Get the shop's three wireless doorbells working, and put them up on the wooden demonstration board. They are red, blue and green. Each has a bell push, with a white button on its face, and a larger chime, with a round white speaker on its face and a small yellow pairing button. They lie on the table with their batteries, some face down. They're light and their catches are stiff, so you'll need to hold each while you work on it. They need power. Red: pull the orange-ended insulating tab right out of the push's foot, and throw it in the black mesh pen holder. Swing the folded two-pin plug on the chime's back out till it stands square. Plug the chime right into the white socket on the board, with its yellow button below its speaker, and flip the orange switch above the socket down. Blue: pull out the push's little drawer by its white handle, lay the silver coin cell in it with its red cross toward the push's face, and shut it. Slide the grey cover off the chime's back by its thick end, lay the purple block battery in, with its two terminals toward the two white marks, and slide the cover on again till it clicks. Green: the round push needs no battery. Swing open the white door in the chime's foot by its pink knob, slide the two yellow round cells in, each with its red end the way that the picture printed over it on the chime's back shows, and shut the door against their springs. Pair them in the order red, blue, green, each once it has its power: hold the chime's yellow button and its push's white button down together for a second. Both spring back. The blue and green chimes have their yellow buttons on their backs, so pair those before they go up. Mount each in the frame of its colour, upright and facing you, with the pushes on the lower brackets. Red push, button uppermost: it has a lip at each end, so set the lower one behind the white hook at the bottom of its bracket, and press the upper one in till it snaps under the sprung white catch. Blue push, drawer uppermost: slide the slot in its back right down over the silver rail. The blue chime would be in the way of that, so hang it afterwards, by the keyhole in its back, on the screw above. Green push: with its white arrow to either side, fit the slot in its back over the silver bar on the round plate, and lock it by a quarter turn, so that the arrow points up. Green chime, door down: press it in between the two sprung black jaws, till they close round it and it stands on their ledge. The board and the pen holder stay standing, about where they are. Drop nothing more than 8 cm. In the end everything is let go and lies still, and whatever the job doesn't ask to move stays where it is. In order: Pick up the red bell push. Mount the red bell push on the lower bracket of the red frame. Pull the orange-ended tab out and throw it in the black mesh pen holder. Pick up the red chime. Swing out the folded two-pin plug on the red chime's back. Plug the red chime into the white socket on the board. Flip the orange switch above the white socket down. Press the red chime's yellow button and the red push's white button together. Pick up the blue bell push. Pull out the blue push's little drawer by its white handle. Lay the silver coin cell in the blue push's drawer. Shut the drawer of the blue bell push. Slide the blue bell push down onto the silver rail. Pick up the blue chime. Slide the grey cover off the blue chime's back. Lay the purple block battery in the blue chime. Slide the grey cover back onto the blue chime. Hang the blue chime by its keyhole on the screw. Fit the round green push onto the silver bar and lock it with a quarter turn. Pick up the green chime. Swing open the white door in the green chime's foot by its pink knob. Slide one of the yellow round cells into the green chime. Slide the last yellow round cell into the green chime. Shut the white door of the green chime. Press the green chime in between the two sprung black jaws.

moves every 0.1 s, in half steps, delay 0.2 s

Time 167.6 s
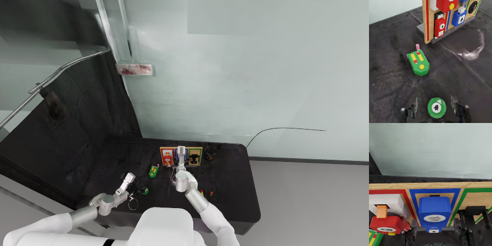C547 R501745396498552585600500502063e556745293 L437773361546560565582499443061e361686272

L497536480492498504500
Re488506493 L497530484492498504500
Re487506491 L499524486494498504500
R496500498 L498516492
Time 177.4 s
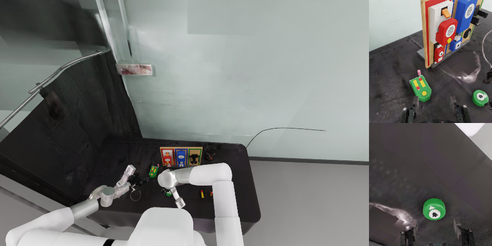C547 R482784357493599512419501442063e543668328 L442759372554549568579500438056e362686275

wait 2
R500518506
R499536510
R498550504e510566507
R498550502e516576507
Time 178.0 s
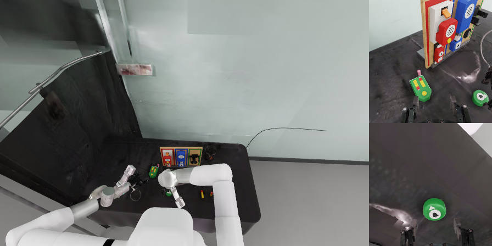C547 R481786358492599512419500442063e544671328 L442759372554549568579500438056e362686275

R496540494
R496524496
R496510500498502500469e510528499
R498504500498500500469e512522499
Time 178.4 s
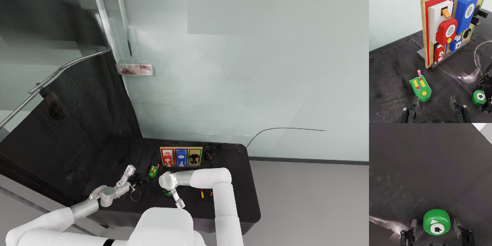C547 R481794359492599512419501442063e545681329 L442759372554549568579500438056e362686275

R498502496498500502478
R498502498500500500487
R498502498500500500487
R498502496500500500487
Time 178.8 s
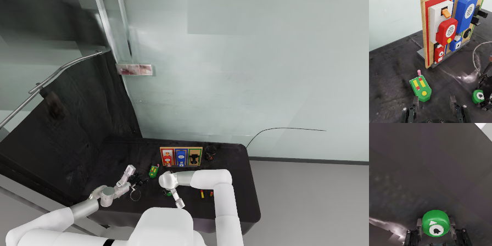C547 R481795359493599511418500442046e547684329 L442759372554549568579500438056e362686275

R500488496
R500474498
R500450504
R500434506e532484500
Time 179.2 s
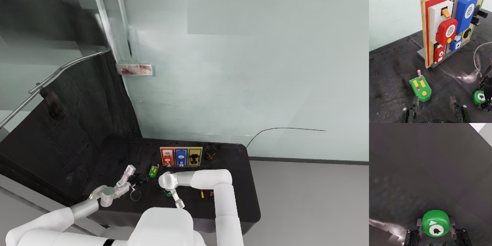C547 R481794358493599510418500442046e547683329 L442759372554549568579500438056e362686275

R498454506e526498498
R494484502
hold
hold
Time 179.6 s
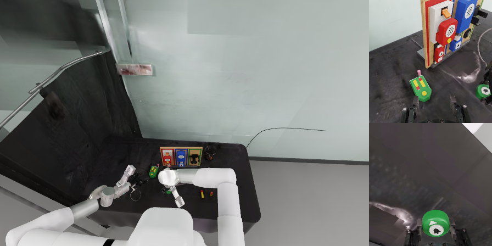C547 R481785359493599511418500442046e551681329 L442759372554549568579500438056e362686275

hold
R508482507506514502490
R517468515512528503490
R532466528523548511490
R542474535529564516490e566514492
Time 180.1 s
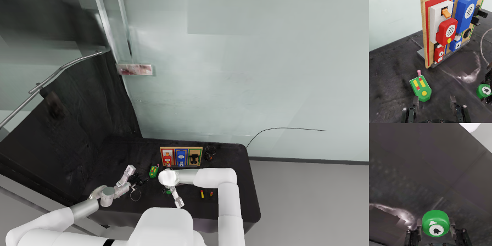C547 R482783359493599514415501448046e553681329 L442759372554549568579500438056e362686275

R550484533529568520490e569528488
R546494529530568526490
R546498529530566530490
R548500529528562532490
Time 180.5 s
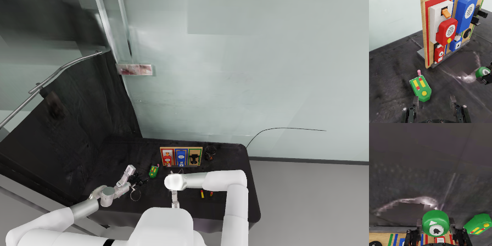C547 R490778367493592539400496491046e564683327 L442759372554549568579500438056e362686275

R548504529528560538490
R546506531531558542490
R548510529529556544490
R548510529529552548490
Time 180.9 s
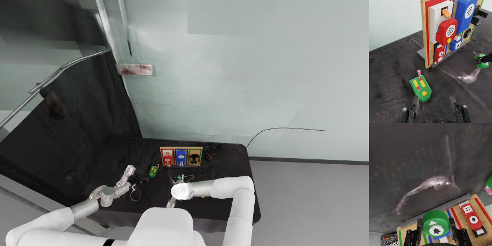C547 R500777375493578563411467531046e574692323 L442759372554549568579500438056e362686275

R550512531529548552490
R552514531529546554490
R554516533530544558490
R556522531530542560490e516650369
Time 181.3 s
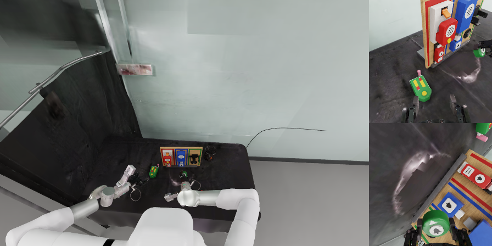C547 R508776383494558582445430545046e582709314 L442759372554549568579500438056e362686275

R560526530528538564490e495644354
R562532528526534567490
R560528534526530565490
R554524537528524562490
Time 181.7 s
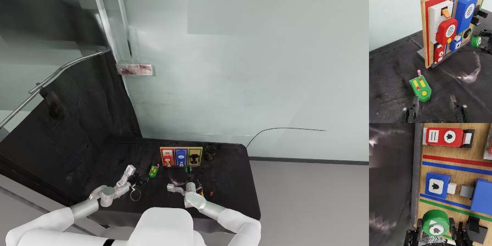C547 R516776392495533594494406532046e584734291 L442759372554549568579500438056e362686275

R540520532519516545490
R530520524510510527490
R511504515507504512490
R506504506
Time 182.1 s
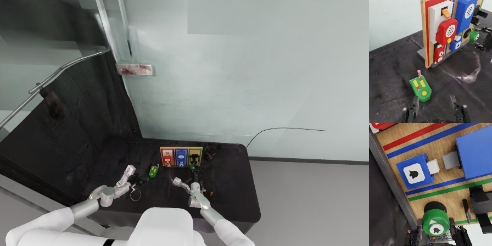C547 R524779399499515599533407515046e576746278 L442759372554549568579500438056e362686275

hold
hold
hold
hold
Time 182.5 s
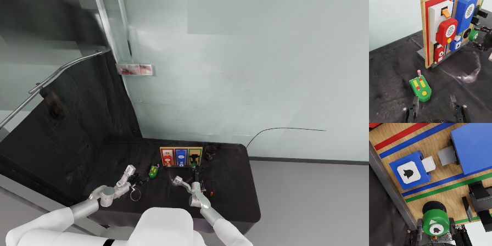C547 R526780401500513599536408512046e575746278 L442759372554549568579500438056e362686275

R500500508
R501500514
R501498518
R501498518
R497498512
R494496506
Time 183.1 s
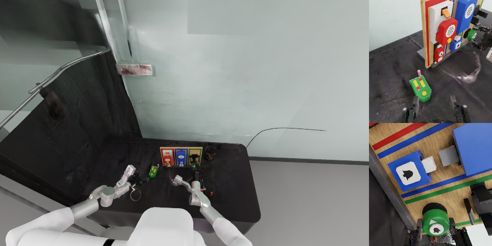C547 R526780403499513599536408512046e574746279 L442759372554549568579500438056e362686275

R494500504500502500490
R498506502500504500490
R498504502512516501490
R498502504522526501490
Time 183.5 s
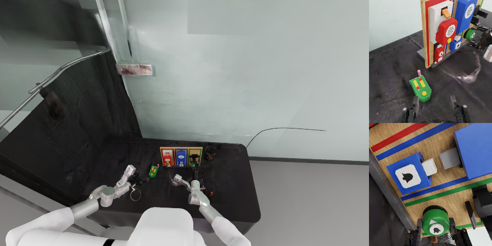C547 R525780404500513599536408512046e571747280 L442759372554549568579500438056e362686275

R496504504514516501490
R498502508
R502498506
R502498504
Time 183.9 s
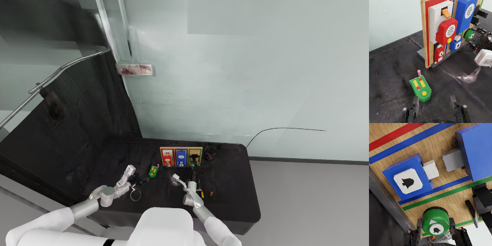C547 R525781404512503599537407499046e562749280 L442759372554549568579500438056e362686275

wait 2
R500498502501500510490
R500498502499500520490
R500500500498500538490
R500500500499500554490
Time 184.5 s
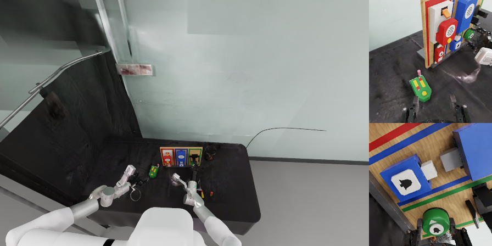C547 R525781405511504599542409499046e562749280 L442759372554549568579500438056e362686275

R502498500500500562490
R502498500500500564490
R502498500500500564490
R502498500500500564490
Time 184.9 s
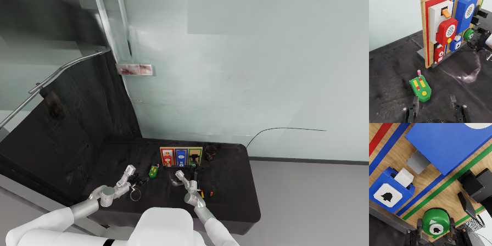C547 R524781405508508599573432500046e561751276 L442759372554549568579500438056e362686275

R502498500500500564490
R502498500498500562490
R502498500498500562490
R504498500500500564490
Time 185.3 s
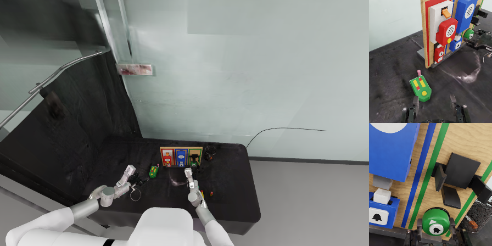C547 R523781405502512599596472501046e559752272 L442759372554549568579500438056e362686275

R504498500500500564490
R504498500500500564490
R504498500499500550490
R506500500498500534490e504500498
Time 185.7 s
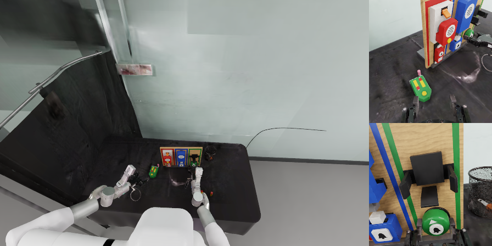C547 R523781405495512599598519503046e556753268 L442759372554549568579500438056e362686275

R504500500499500518490e510498503
hold
hold
hold
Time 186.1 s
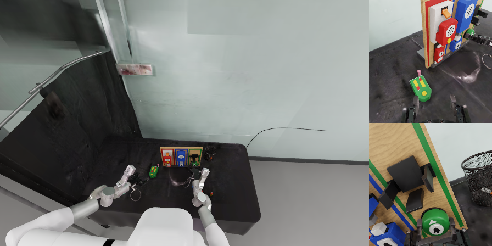C547 R524780405493511599592540502046e556754267 L442759372554549568579500438056e362686275

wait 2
R498498502500500500514
R498498502500500500509
R500500500500500500506
hold
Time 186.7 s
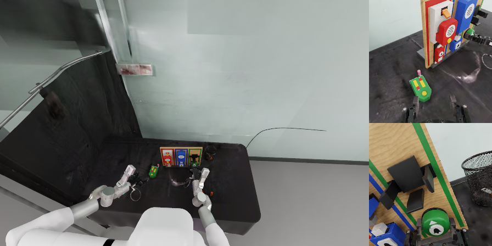C547 R523780405492511599592540503050e556754267 L442759372554549568579500438056e362686275

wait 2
R499502488 L496514504494492502508
R501500478 L495530510488486507508
R504498462 L510556529481480509506
R505496452 L521574549477472509500
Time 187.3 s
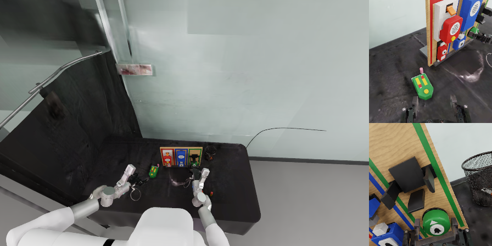C547 R523780404493511599592540503054e557754266 L441761373550552569581499442060e362687277

R502500466 L532576560477470511500
R499502486 L534574562477472511500
L534562568481472511500
L533554572483472511500
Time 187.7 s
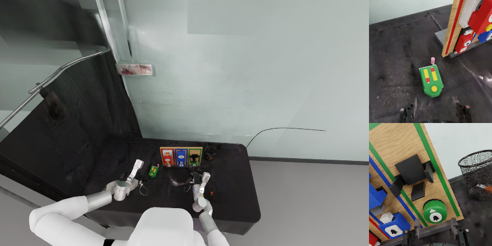C547 R524779397493511599592540502054e559754260 L443776382530567568592497461063e369692294

Re510498505 L530534556488482507500
Re510498505 L522518539494490504500e538528536
R500496502 L507508518e517518511
R500496502 L506506504
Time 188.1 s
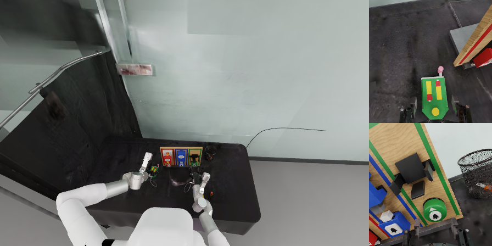C547 R524780397493511599592540502054e559754260 L448785394515575564597500477063e380699310

hold
hold
hold
hold
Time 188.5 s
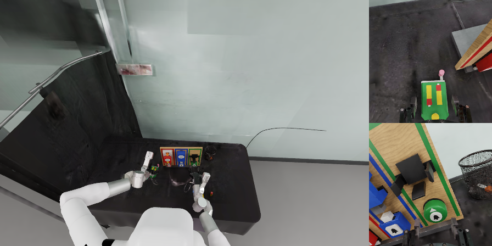C547 R524779397492511599592539503054e560754260 L448785396513576564598500479063e382701312

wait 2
L503514512
L505530524
L508538530
L508540530
L505530520
